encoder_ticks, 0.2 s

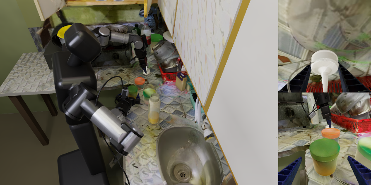R joints -48 -60 92 -129 66 40 22, 317 26 73, 59 80 -12, 80 -59 0, 103. L joints -87 57 -88 -52 109 60 -74, 553 284 24, 18 -9 -98, 49 87 1, 60. Camera 14 -867 986, 27 67 -69, 92 -38 -1
1506,1360,3098,580,2799,2502,2301,103,1064,2694,1044,1453,3292,2728,1211,60

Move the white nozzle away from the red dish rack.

1506,1360,3098,580,2799,2502,2301,103,1066,2767,1046,1314,3259,2709,1143,20
